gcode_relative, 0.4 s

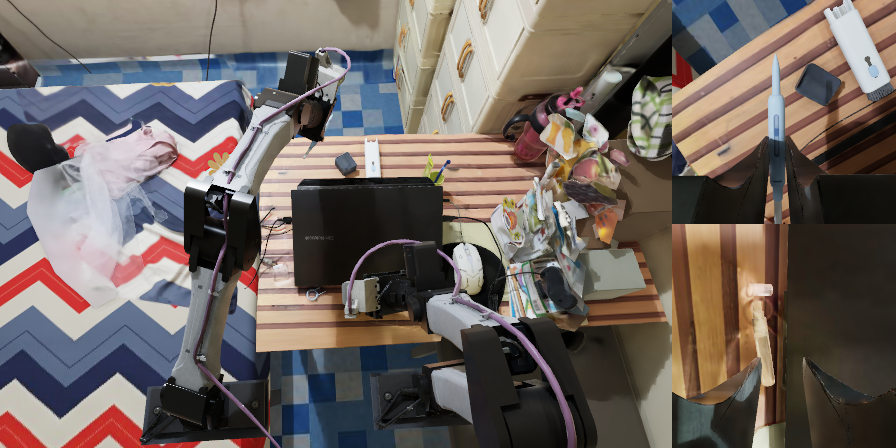R 215 -129 77, 29 56 -78, 94 -1 34, 31. L 570 -19 164, 51 -35 -79, -54 -84 3, 11. Camera 27 -23 921, 38 -3 -93, -5 -100 0

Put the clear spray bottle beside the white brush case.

T1 G91 G1 X-1.7 Y1.6 Z-10.8 A0.0 B0.0 C0.0 S29.4
T2 G91 G1 X0.0 Y-0.1 Z-0.6 A0.3 B0.3 C0.0 S0.0
